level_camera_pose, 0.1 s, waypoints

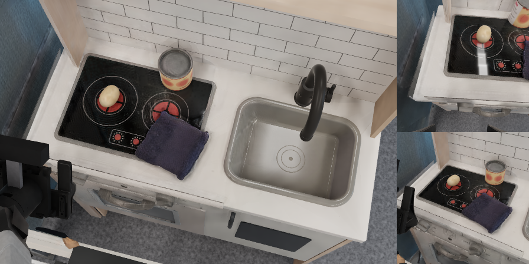R -258 847 218, 19 69 70, 98 -5 -21, 74. Camera 874, 0 94 35, 100 0 0
R435712304519569570598495479074

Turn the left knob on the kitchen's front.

R434706307520564574597499475074
